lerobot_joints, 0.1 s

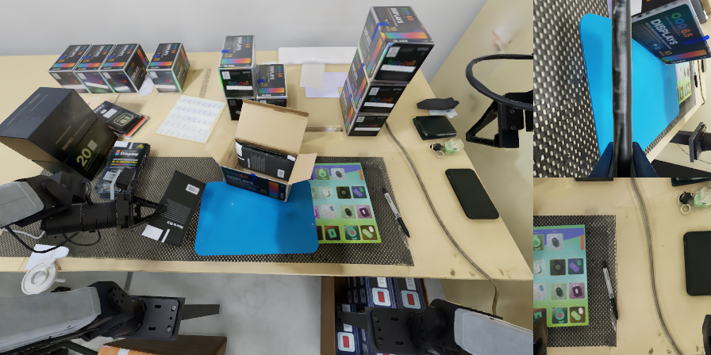R joints -13 78 98 -84 -6 -12, 274 -354 303, 45 0 -89, 1 -100 0, 98. L joints 31 83 37 -54 58 30, 221 276 86, 36 -77 -52, -8 -58 81, 10. Camera 35 -4 563, 51 5 -86, 4 -100 -3
{"right_j1.pos": -12.9, "right_j2.pos": 77.5, "right_j3.pos": 97.9, "right_j4.pos": -84.2, "right_j5.pos": -6.1, "right_j6.pos": -12.4, "right_grip.pos": 100, "left_j1.pos": 31.0, "left_j2.pos": 83.2, "left_j3.pos": 36.9, "left_j4.pos": -53.9, "left_j5.pos": 57.8, "left_j6.pos": 30.4, "left_grip.pos": 10}

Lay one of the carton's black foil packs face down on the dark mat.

{"right_j1.pos": -12.9, "right_j2.pos": 77.5, "right_j3.pos": 97.9, "right_j4.pos": -84.2, "right_j5.pos": -6.1, "right_j6.pos": -12.4, "right_grip.pos": 100, "left_j1.pos": 31.5, "left_j2.pos": 85.8, "left_j3.pos": 35.3, "left_j4.pos": -48.5, "left_j5.pos": 59.0, "left_j6.pos": 30.2, "left_grip.pos": 4}
